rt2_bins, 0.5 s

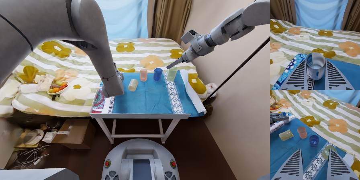R 623 -210 206, 45 35 -82, 66 -75 4, 88. L 688 187 72, 84 18 -52, 23 -97 3, 61. Base. Head 0 51. Camera 47 25 631, 65 1 -76, 1 -100 -1

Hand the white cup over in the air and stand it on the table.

0 129 124 126 127 134 118 67 128 129 124 131 128 126 132 128 128 128 128 128
